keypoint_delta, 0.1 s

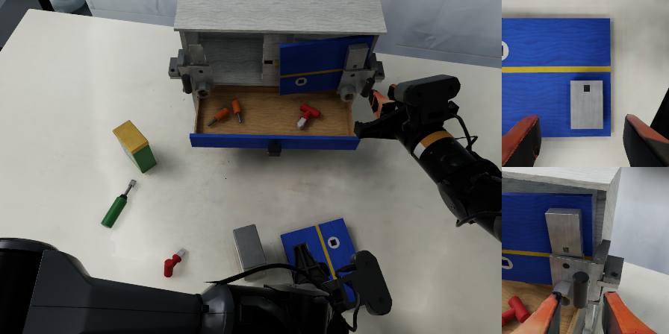R 226 491 401, -25 31 92, 97 1 25, 32. L 120 619 95, 30 93 20, 25 12 -96, 57. Camera 704, 1 88 47, 100 -1 0

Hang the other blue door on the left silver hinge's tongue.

R500500500496500499505500501 L503511502501499495498499503
